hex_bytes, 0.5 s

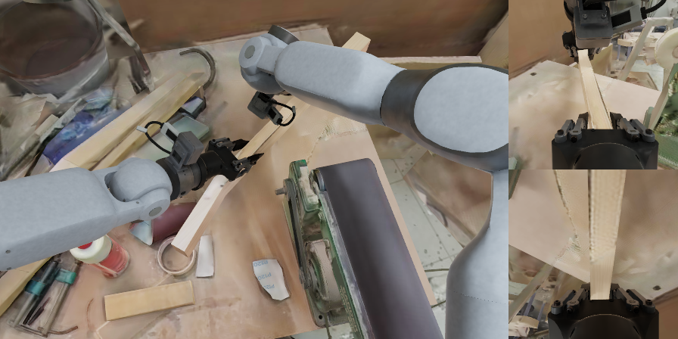R 132 715 551, 35 82 44, -78 0 62, 28. L 1 708 389, 64 54 54, 64 1 -77, 37. Camera 883, 0 90 43, 100 0 0

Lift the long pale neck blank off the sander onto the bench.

81C8B594B7A47F8787FFF75E7A391C87E7FD7BAFFF
